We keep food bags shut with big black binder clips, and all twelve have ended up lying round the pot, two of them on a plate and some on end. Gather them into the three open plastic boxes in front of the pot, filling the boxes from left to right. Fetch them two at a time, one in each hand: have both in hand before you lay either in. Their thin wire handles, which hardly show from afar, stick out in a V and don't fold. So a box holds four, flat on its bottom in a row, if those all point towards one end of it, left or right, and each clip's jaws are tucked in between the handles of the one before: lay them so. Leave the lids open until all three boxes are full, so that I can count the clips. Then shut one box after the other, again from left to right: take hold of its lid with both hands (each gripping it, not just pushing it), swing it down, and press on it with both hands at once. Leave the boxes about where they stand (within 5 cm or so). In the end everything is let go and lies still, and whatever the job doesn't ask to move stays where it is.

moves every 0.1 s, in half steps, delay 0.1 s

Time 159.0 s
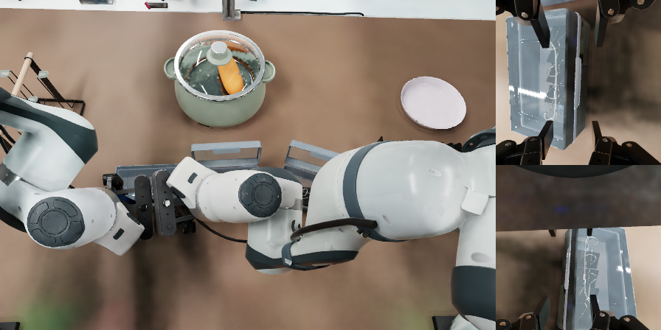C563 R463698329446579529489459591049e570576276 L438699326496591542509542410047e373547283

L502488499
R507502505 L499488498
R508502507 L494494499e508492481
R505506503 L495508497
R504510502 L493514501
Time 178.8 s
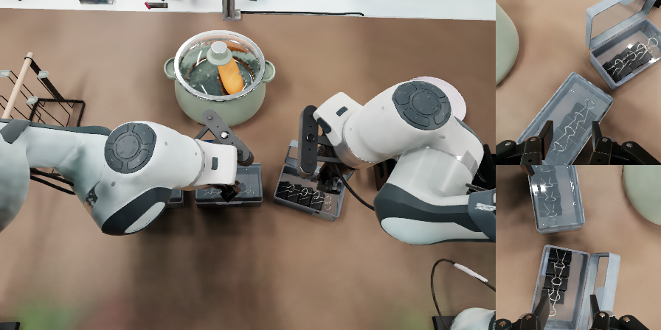C563 R547673339486596523510478597049e625541261 L499679336534589530564501423048e408552263

R564492516486510498500 L529492518482468494500
R551494513488510497500 L530492515482468494500
R537496509489510499500 L532490518482468494500
R527498505488510497500 L529492518483468495500
R528500506488510497500 L529492518483468495500
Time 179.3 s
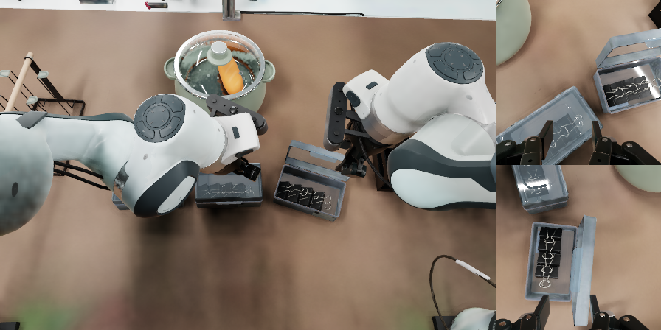C563 R560670343489598514520488597049e630540258 L506677340532591525584485448048e412554264

R526498507489510496500 L531490516483468495500
R525502506489510496500 L529490518483466495500
R525502506489508496500 L529492518483466495500
R525500509492506496500 L531492516485468497500
R515502503 L529492518485468497500
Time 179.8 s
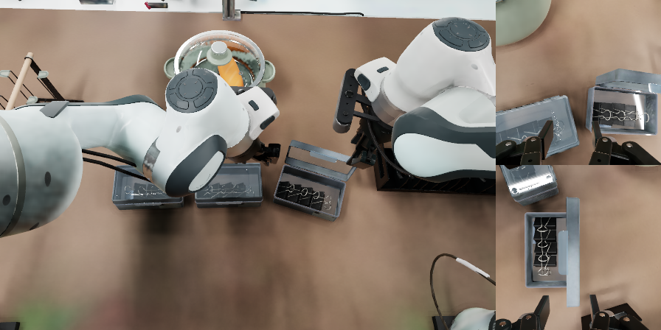C563 R566669346492599506529496596049e630540260 L514675344529594520595475481048e418559264

R508506497 L530490519483466498500
R502506496 L529490518483466498500
R502506496 L531490516485466497500e520522515
R502506496 L531490516485466497500e518522516
R502506496 L528492519484468500500
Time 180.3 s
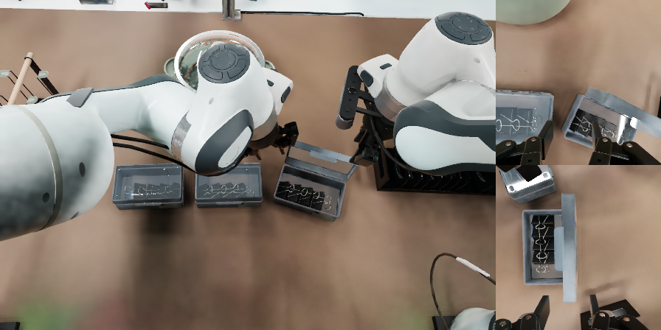C563 R567669346493600505530497595049e630540260 L522673348526596514594471520048e425565266

R503504498 L528490519484468500500
L530490515486466498500
L520494512486464498500
L516494510486466501500
L513494510486466501500
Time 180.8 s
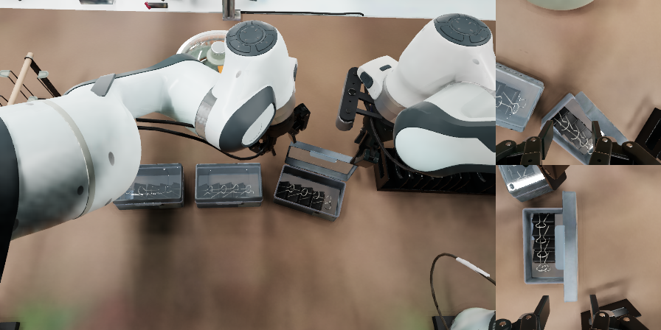C563 R568669346493600505529497596049e630540260 L528672351523597509583475550048e429570268

L513494510486466501500
L512496509487466500500
L512496509487466500500
L512494509487466503500
L512494509487466503500
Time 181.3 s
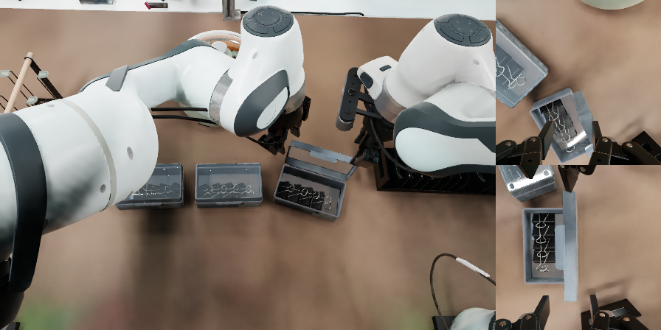C563 R568669346493600505529497596049e630540260 L531671353520598504562484577048e433576271

L515492509487466503500
L513494507487466503500
L513494510490474503500
L513494510494482502500
L513494507496484501500
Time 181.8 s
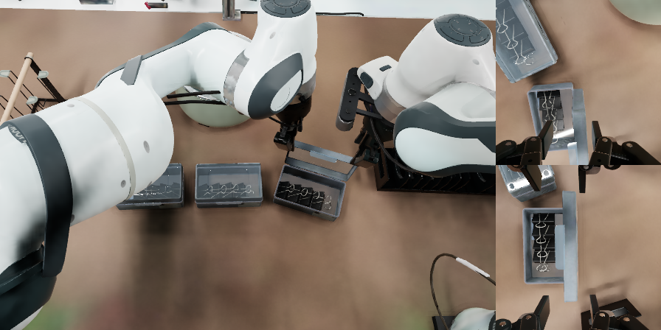C563 R568669346493600505529497596049e630540260 L534670355517598498537495593048e435582275

L511494507496486501500
L505496506497494500500
L501498504
hold
hold
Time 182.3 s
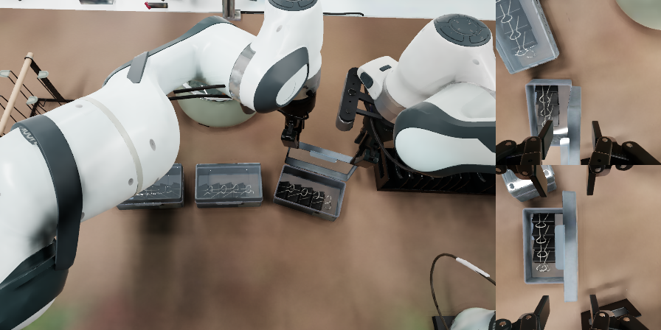C563 R568669346493600505529497596049e630540260 L536670355517599497530497595048e436585277

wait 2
R498514501 L500514503
R497528502 L500532503500502500500
R495524504 L502528503
R495520504 L507522502
R497518502 L506516501
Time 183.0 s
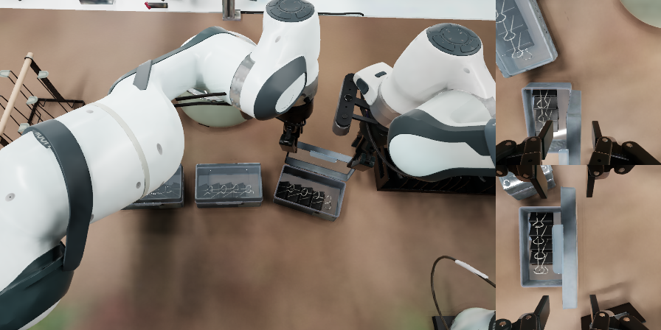C563 R567673346493600505529497596049e628541263 L536675356517599497531497595047e437587277

R498524501 L504522499500502500500
R497522502 L506520501
R497514502 L506512501
R498514501 L504510502
R498512501 L504510502
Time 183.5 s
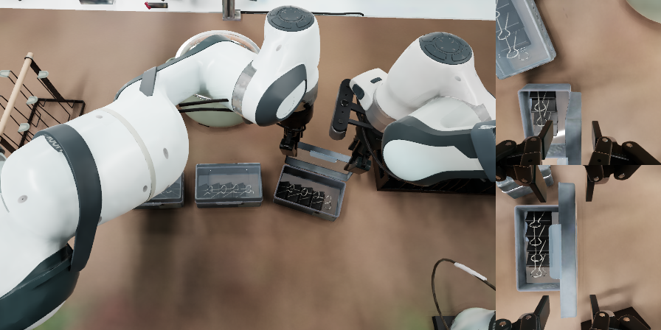C563 R567678346493600505529497596049e626541266 L536679355517599497531497595047e438589278

R498510501 L504504502
R498512501
R498512501
R498508501501502502460 L502502499500500500460
R498500501501502502460 L502502499500500500460
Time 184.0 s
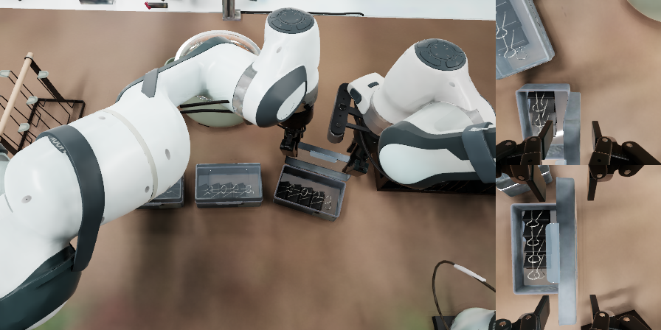C563 R567681347493600505530497595048e625542268 L537680356517599497531497595046e438590278

R499500498500500500460 L500500500500500500460
R499498498500500500463 L501500502500500500465
R499498498500500500473 L500500500500500500475
R500498500500500500481 L502500499500500500480
R500498500500500500481 L500500500500500500480
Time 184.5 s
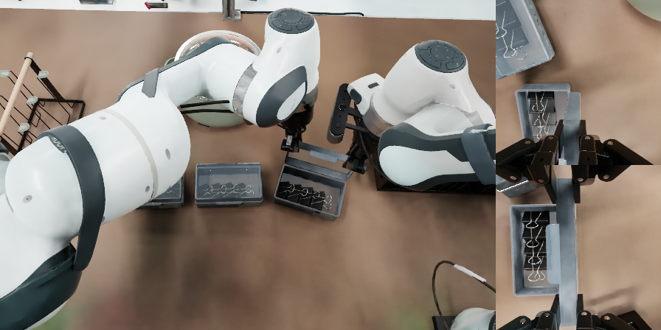C563 R567681347493600506530497595019e625542268 L537680356517599497531497595019e438589277

R500498500500500500481 L500500500500500500480
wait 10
R498500494508500497490 L497500492508500497490
R496500488516500495490 L494500487516500495490
R493502478527500492490 L493500475528500491490
R492502473534500491490 L493502472534500488490
R490504475535500490490 L492502473536500487490
R490506475535500490490 L490504475534500488490
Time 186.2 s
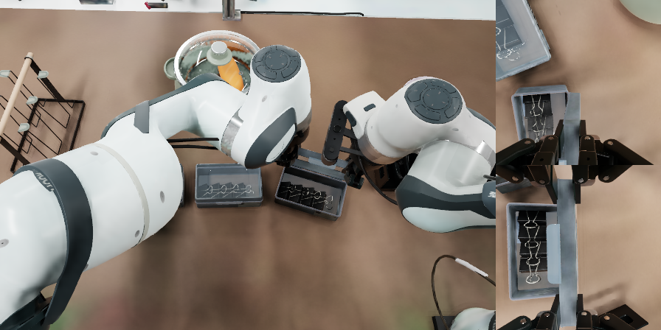C563 R566681342499597526529476593019e626541263 L536680351524596517531476592019e437580264

R490508477535500490490 L490506477534500488490
R490510477535500490490 L490506477534500488490
R490512477535500490490 L489508476534500488490
R490512477535500490490 L490510477534498488490
R491516479533500490490 L491512479534498488490
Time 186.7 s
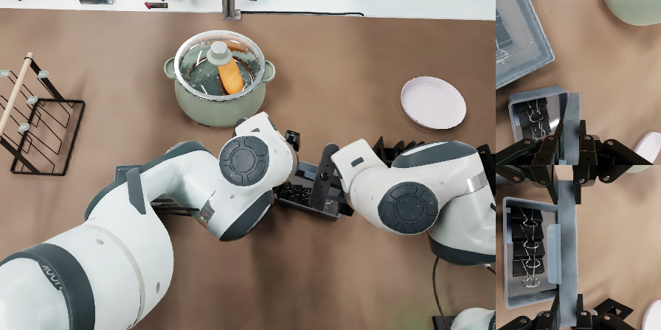C563 R563683336509581558524442578019e622541261 L533682344534581548526442577019e438580245

R491518479533500490490 L491512479533498490490
R491518482534500491490 L491514482533500490490
R491520482534500491490 L492514483534500488490
R493518485528500491490 L493514488528498491490
R496518488522500493490 L495512491522498493490
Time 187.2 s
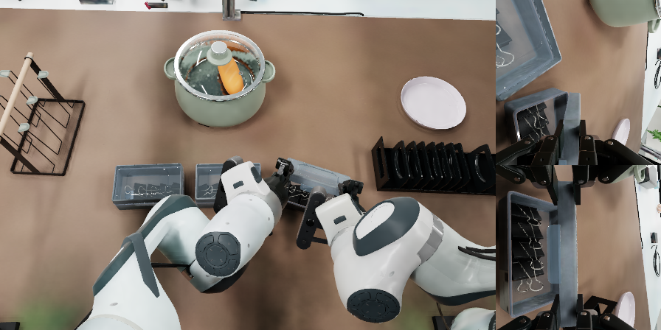C563 R561687331516560579518420557019e614544266 L532686339541559569519420557019e441592230

R499510496510500497490 L498502497510498497490
R502504499
R501502502498500501529 L501496504498500501529
R503502500500500500529 L502496503500500500529
R503500500499500498529 L502494503500500500529
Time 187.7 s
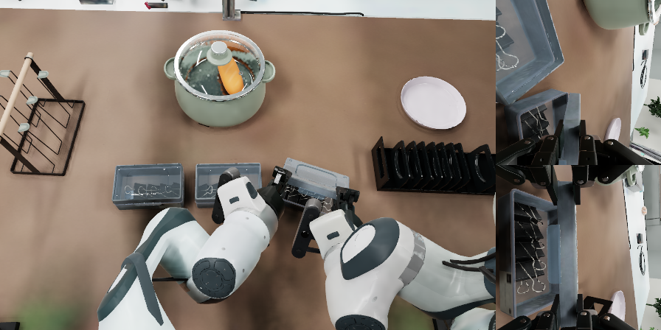C563 R561687330516555582517417553023e609546270 L531687339541555572518417553023e442599225

R504498502499500498522 L502492503500500500520
R501508494487500503513 L499504496488500504511
R499522486473500508500 L497518487476500509500
R500524487469500509500 L497516487470502511500
R503520490471500508500 L495514494472502509500
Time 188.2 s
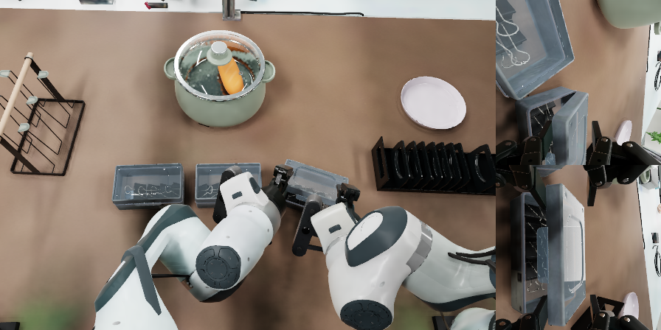C563 R560690329513567573521426564049e612544269 L531689337538567564521427564048e441591230

R501522489471500508500 L495518494472502509500
R501520492471500508500 L497518492472502509500
R499522483471500508500 L498520484472500509500
R495522474472500507500 L494520477475500507500
R497516480482500504500 L497514480485502504500
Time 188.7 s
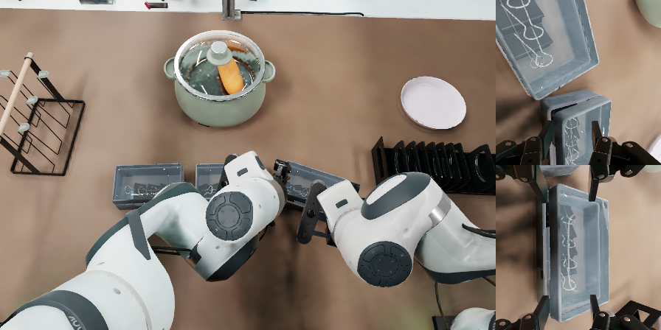C563 R559695325507585553526447581049e616544269 L529694333532584544526447581048e438580242

R500514487485500504500 L497514490487502506500
R500516487484500505500 L495518494485500507500
R501516489482500504500 L499514493484500505500
R499514493487500503500 L501510494488500501500
R498512494494500502500 L499508496494502502500
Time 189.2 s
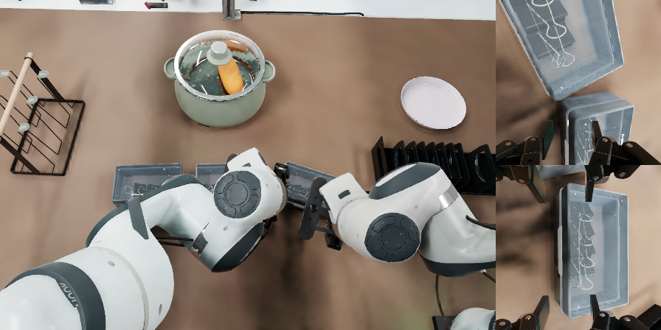C563 R559698322504590543527458586049e617544271 L529697331529589534528458586048e437578246

R502512499 L502508499
R502510499 L500508500
R502510499 L501508502
R502510499 L500508503
R500512497 L500510500
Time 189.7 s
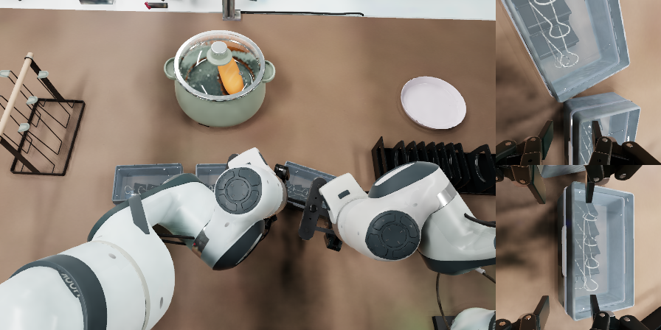C563 R559699322504591542528458587049e616544273 L529699331529590533529459587048e437578248

R500514497 L500512500
R500516497 L499514498
R500516497 L499512498
R501516494 L499512498
R501516494 L499512498
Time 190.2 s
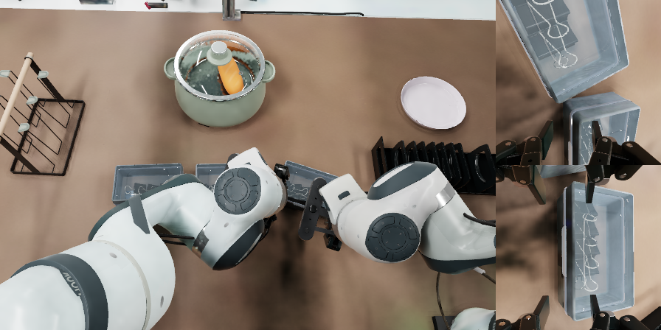C563 R559699323504590543528458586049e617544271 L529699331529590533529459586048e437578248

R501514494 L499512498
R501514494 L499512498
R501514494 L499512498
R501514494 L499512498
R501514494 L499512498
R501494494 L498490497
R502472496 L498470497
R512432496497500500540 L488430497498500501540
R526406495499500498540 L476406499500500500540
R541402491499500498538 L458400498498500501537
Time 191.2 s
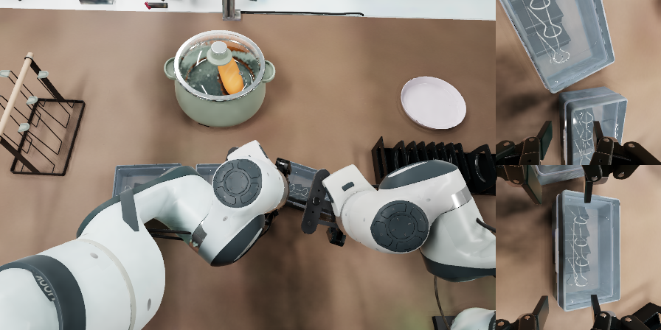C563 R561687323504591542528458587060e625542259 L527686331530590533529459586060e432572246

R551408490497500500529 L446406497500498503528
R558420495497500500520 L439416497501498502519
R558428495497498500512 L438424496501500502510
R549448494 L446448497
R539462495 L459460499
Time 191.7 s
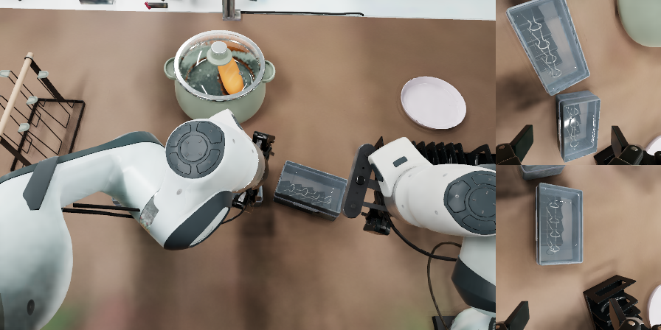C563 R573667323504591542527458587089e645543232 L515666331529590533529459586088e418558242

R518486496 L480482498
R503500498 L492496496
R499508498
hold
hold
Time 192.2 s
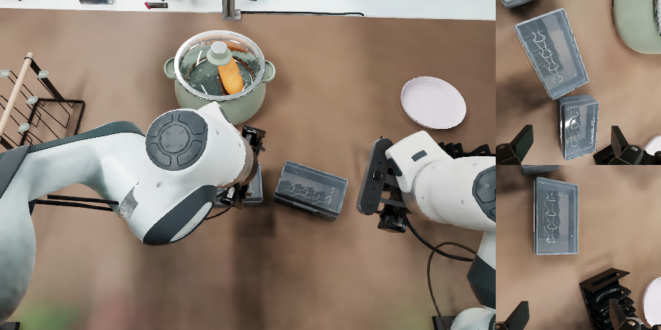C563 R576663322504591542527459587089e652546228 L511663331529590533529459587088e413554242

hold
hold
hold
hold
hold
hold
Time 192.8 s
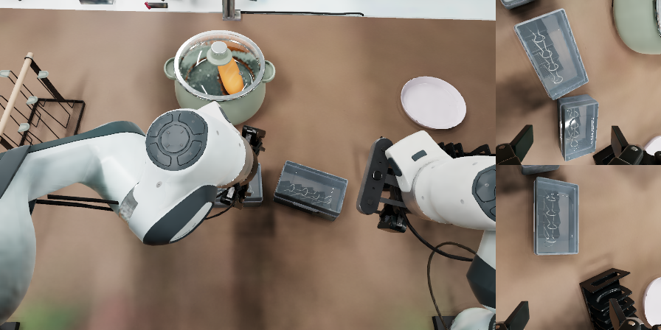C563 R576664322504591541527459587089e652546228 L511663331529590533529459586088e413554242

hold
hold
hold
hold
hold
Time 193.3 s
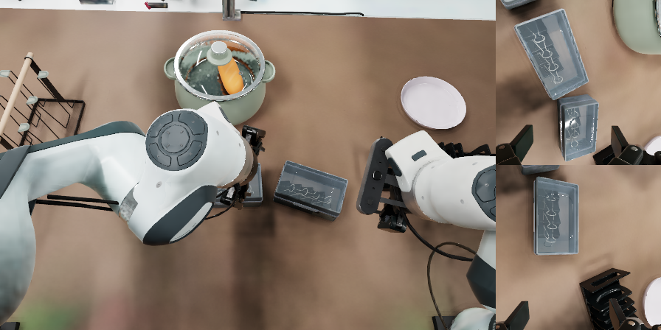C563 R576664322504591541527459587089e652546228 L511663331529590533529459586088e413554241

done
